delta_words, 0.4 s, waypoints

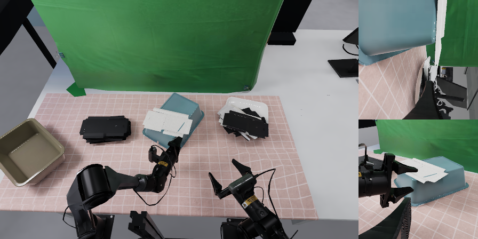R 162 721 270, -48 16 86, 87 0 49, 100. L -3 814 421, 41 25 88, 12 -97 22, 58. Camera 941, 0 83 56, 100 0 0

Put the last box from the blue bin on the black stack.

R right 0 tipaway 0 L right 13 down 12 away 39 tipaway 1 ccw 1 open 1
